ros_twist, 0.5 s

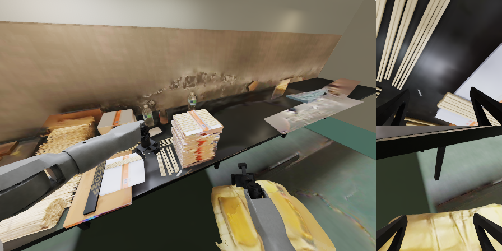R 603 -274 -23, 80 -7 -60, 1 -99 12, 89. L 678 322 94, -1 0 -100, -81 58 1, 83. Base. Camera 151 61 703, 81 0 -58, 0 -100 0

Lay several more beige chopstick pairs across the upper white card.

right_twist: {linear: {x: 0.000, y: 0.000, z: 0.000}, angular: {x: 0.00, y: 0.00, z: 0.00}}
right_gripper: {position: 0.089}
left_twist: {linear: {x: 0.018, y: -0.108, z: -0.013}, angular: {x: -0.01, y: -0.02, z: -0.75}}
left_gripper: {position: 0.084}
cmd_vel: {linear: {x: 0.000, y: 0.000}, angular: {z: 0.000}}
